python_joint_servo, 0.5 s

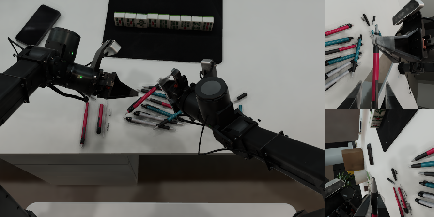R joints 39 92 45 22 -6 87, 348 -1 139, 64 64 -42, -30 -29 -91, 10. L joints -13 102 71 -43 59 4, 318 76 154, -6 -88 -48, -40 -41 82, 30. Camera 0 1 850, 37 0 -93, 0 -100 0
right.servo_j([0.684, 1.609, 0.788, 0.391, -0.101, 1.523])
right.gripper.move(0.010)
left.servo_j([-0.234, 1.774, 1.245, -0.749, 1.035, 0.068])
left.gripper.move(0.030)

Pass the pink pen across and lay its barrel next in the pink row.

right.servo_j([0.684, 1.609, 0.788, 0.395, -0.099, 1.523])
right.gripper.move(0.000)
left.servo_j([-0.309, 1.785, 1.206, -0.586, 1.010, -0.062])
left.gripper.move(0.024)
